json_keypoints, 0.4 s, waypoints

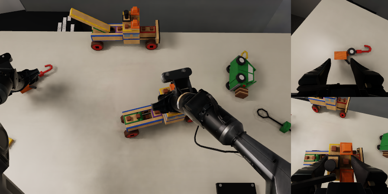R 337 -88 169, 49 15 -86, 24 -97 -3, 63. L 441 450 71, 39 26 -88, 54 -84 -1, 58. Camera 9 5 865, 43 -1 -90, 0 -100 1
{"right": {"points": [278.1, -105.7, 271.8, 326.8, -47.6, 170.0, 346.9, -128.1, 167.5]}, "left": {"points": [393.5, 418.7, 176.4, 461.8, 417.4, 70.3, 419.5, 482.8, 70.9]}}

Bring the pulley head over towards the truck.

{"right": {"points": [279.9, -104.2, 269.7, 330.0, -51.6, 167.8, 347.7, -120.0, 165.7]}, "left": {"points": [392.2, 417.7, 175.6, 462.0, 416.3, 70.2, 418.3, 482.2, 70.1]}}
